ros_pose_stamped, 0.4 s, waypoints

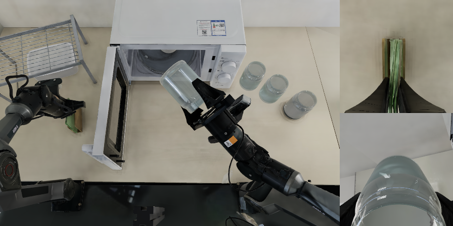R 211 -87 363, 70 67 25, -4 39 -92, 74. L 270 330 96, 19 4 -98, 17 -98 -1, 7. Camera -47 -48 866, 38 2 -93, 1 -100 -2
right_pose: {position: {x: 0.2105, y: -0.0868, z: 0.3625}, orientation: {x: -0.517, y: 0.326, z: -0.192, w: 0.768}}
right_gripper: {position: 0.0745}
left_pose: {position: {x: 0.2698, y: 0.3299, z: 0.0964}, orientation: {x: -0.991, y: -0.087, z: -0.096, w: 0.011}}
left_gripper: {position: 0.0075}

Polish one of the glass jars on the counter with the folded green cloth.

right_pose: {position: {x: 0.2103, y: -0.0867, z: 0.3625}, orientation: {x: -0.517, y: 0.326, z: -0.192, w: 0.768}}
right_gripper: {position: 0.0333}
left_pose: {position: {x: 0.2728, y: 0.3298, z: 0.0904}, orientation: {x: -0.990, y: -0.092, z: -0.103, w: 0.011}}
left_gripper: {position: 0.0356}
